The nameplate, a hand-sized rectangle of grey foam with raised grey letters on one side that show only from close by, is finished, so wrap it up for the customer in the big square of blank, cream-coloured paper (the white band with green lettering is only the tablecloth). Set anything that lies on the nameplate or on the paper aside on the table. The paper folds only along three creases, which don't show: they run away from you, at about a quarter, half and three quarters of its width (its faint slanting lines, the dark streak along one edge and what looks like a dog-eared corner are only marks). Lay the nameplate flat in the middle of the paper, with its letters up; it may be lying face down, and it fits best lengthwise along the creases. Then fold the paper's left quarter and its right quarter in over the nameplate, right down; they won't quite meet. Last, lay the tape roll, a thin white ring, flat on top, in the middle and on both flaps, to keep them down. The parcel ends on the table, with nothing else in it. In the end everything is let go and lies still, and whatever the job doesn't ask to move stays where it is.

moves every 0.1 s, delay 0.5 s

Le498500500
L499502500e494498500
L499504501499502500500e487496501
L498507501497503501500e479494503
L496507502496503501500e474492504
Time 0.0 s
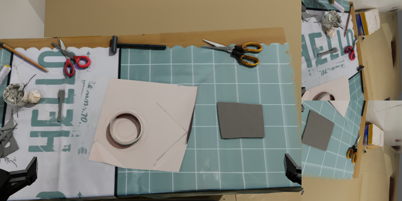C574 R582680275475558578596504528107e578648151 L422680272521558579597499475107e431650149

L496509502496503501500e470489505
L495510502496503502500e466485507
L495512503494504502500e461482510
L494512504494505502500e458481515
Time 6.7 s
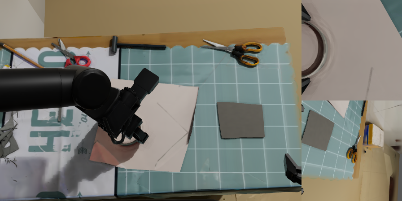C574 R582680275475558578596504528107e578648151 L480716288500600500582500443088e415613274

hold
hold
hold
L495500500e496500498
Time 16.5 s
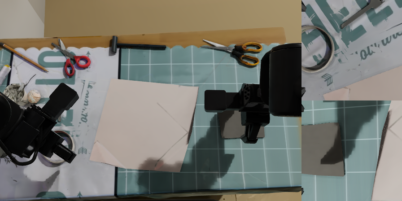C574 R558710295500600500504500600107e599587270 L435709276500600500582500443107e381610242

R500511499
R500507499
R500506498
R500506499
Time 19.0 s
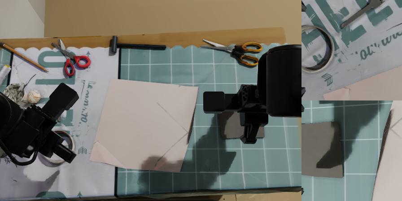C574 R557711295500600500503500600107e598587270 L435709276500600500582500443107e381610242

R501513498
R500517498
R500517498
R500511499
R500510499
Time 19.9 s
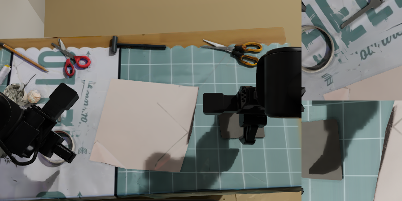C574 R558715295500600500503500600107e598590271 L435709276500600500582500443107e381610242

R500505500
R500506500
R500506500
R500506499
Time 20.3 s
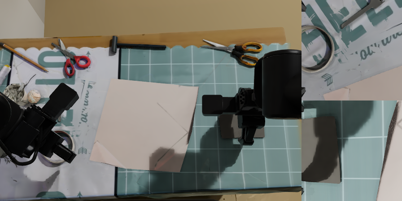C574 R558718295500600500503500600107e597593272 L435709276500600500582500443107e381610242

R499507499
R499505500
R500502500
hold
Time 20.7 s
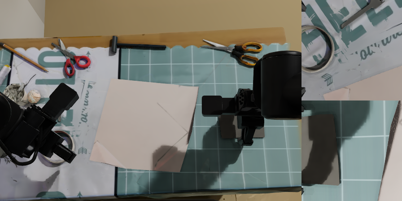C574 R558720295500600500503500600107e597594273 L435709276500600500582500443107e381610242

hold
hold
R499494500
R500487500
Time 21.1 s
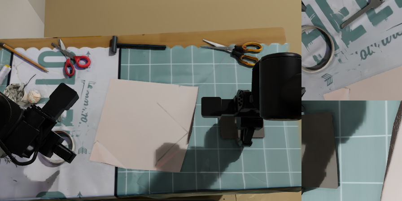C574 R558722295501600500503500600107e596595273 L435709276500600500582500443107e381610242

R500483500
R500483500
R500483500
R501483501
R501483501
R501484500
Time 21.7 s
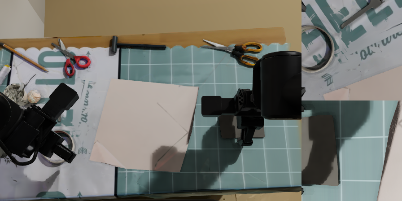C574 R558719295500600500503500600107e597593272 L435709276500600500582500443107e381610242

R501490500
R501496500
hold
hold
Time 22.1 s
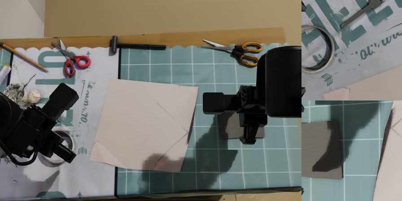C574 R557711295500600500503500600107e598588271 L435709276500600500582500443107e381610242

hold
hold
hold
R500507499
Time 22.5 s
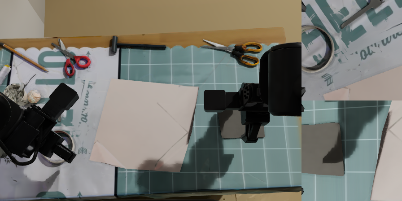C574 R558709295500600500503500600107e599586270 L435709276500600500582500443107e381610242

R500513499
R500517499
R499517500
R499511500
R499510500
R499510501
R499511500
R499507500
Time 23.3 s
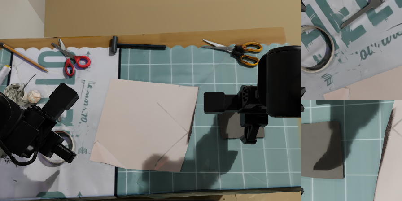C574 R558713295500600500503500600107e598589271 L435709276500600500582500443107e381610242

R499505500
R499505501
R499506501
R499506501
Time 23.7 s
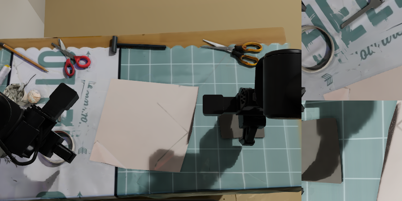C574 R558717295501600500503500600107e597592272 L435709276500600500582500443107e381610242

R499506501
R499506501
R498504500
R498502500
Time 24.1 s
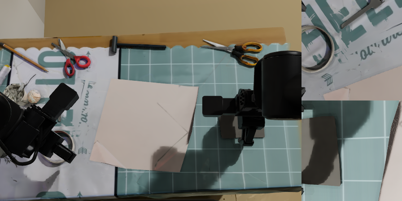C574 R558719294501600500503500600107e597593272 L435709276500600500582500443107e381610242

hold
hold
hold
hold
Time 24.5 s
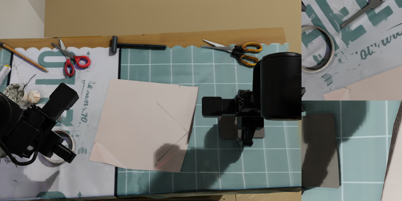C574 R558722294501600500503500600107e596595273 L435709276500600500582500443107e381610242

R499494501
R499487501
R500483501
R500483501
R500483501
R501482501
R501482501
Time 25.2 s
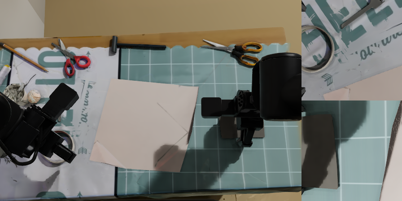C574 R558721294500600500503500600107e597594273 L435709276500600500582500443107e381610242

R501483501
R501490500
R501496500
hold
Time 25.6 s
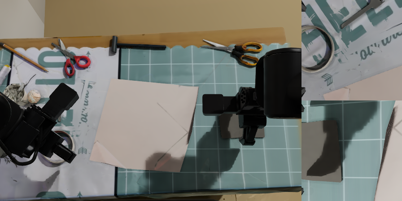C574 R558713295500600500503500600107e598589271 L435709276500600500582500443107e381610242

hold
hold
hold
hold
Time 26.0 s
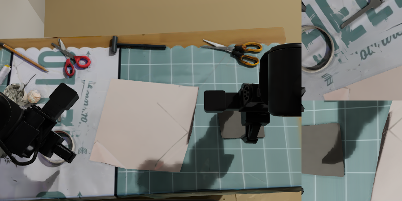C574 R558709295500600500502500600107e599586270 L435709276500600500582500443107e381610242

R500507500
R500513500
R499517500
R499517500
R499510500
R499509500
R499510501
R499511500
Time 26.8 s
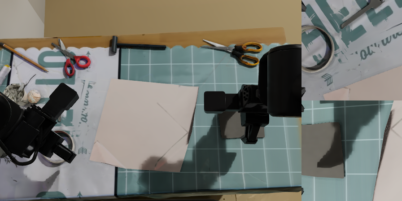C574 R558712295500600500503500600107e599588270 L435709276500600500582500443107e381610242

R499507500
R499505500
R499505501
R499506501
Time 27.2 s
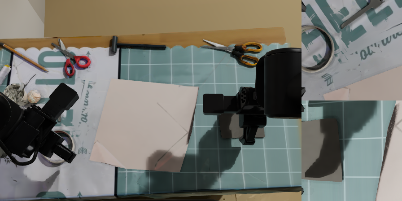C574 R558717295501600500503500600107e598591272 L435709276500600500582500443107e381610242

R498506501
R498506501
R499506501
R499504501
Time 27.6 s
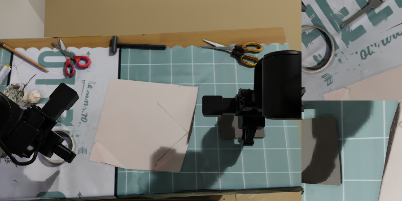C574 R558719294501600500503500600107e597593272 L435709276500600500582500443107e381610242

R498502501
R498501501
hold
hold
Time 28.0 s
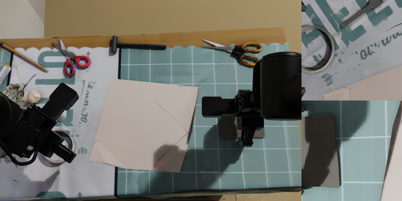C574 R558721295501600499503501600107e596595273 L435709276500600500582500443107e381610242

hold
hold
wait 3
R500499500500500500495
R500498500500500500495
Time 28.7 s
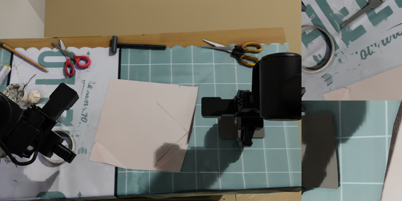C574 R558722295501600500503500600107e596595273 L435709276500600500582500443107e381610242

R500497500500500500492
R500496499500500500492
R501496500500500500492
R501496500500500500492
R501491500500500500492
R501486500500501500492
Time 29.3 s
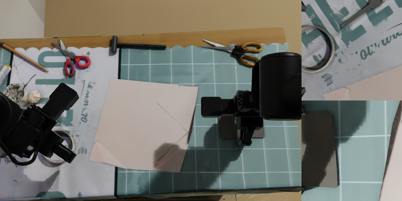C574 R558721295500600500503500600103e596595273 L435709276500600500582500443107e381610242

R502477500500501500495
R501470500500500500495
R501480501500500500506
R501493501
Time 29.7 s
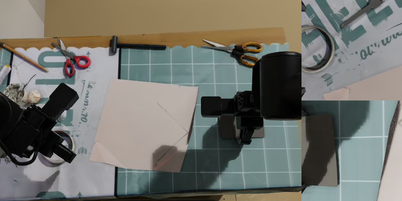C574 R557719295500600500502500600097e597593272 L435709276500600500582500443107e381610242

R501499499
R501500499
R502500499
hold
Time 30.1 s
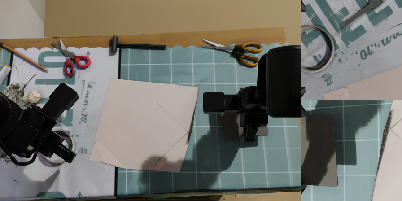C574 R557710295500600500503500600097e599588270 L435709276500600500582500443107e381609242

R498494499497504503500 L503494501499499497500
R493488499493507507500 L506489501498498494500
R489483503492509510500 L510483504498496490500
R488481504491511511500 L513480504497495488500
R487482505491511512500 L515479506496495487500
R486482505491511512500 L517478507495495486500
R486483504491511511500 L518479507496494486500
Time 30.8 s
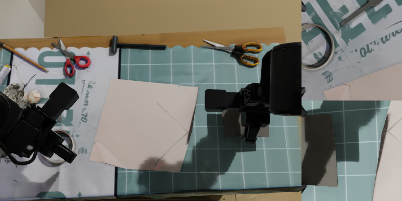C574 R557709293497600495506505600097e600587269 L436707276504600498582496444107e381609242

R485484505491511511500 L518481507496494486500
R484485504491511511500 L520482506496495485500
R484486502491511511500 L521483507496495485500
R483487502490510512500 L522485506495494486500
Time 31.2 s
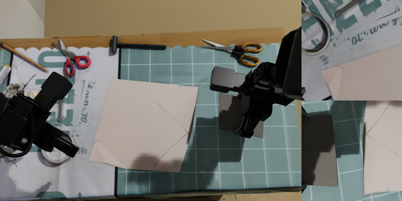C574 R552702293480596482519522596097e604586266 L443699277522597493583477449107e379607239

R483488503490510512500 L523487506495494486500
R484488503490511511500 L524488505495495485500
R483488502490511511500 L524489505495495486500
R483489502490511511500 L525490505495495486500
